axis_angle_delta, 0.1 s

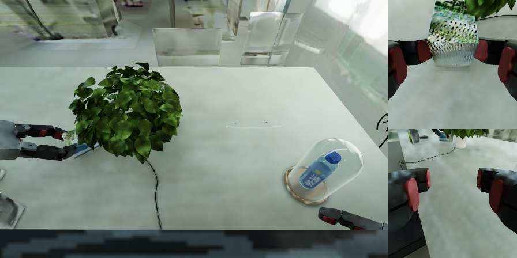R 261 -384 131, 46 82 -34, 87 -49 -1, 106. L 621 546 97, 45 -55 -71, -78 -63 -1, 61. Base. Head 0 49. Camera 136 -1 747, 66 0 -75, 0 -100 0

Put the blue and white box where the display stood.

right rotation: -0.20 0.84 -0.50 0.1; gripper: 10.6
left position: -1.5 -1.2 0.1; rotation: -0.15 0.03 -0.99 2.0; gripper: 5.0
base: 0.0 0.0 0.0
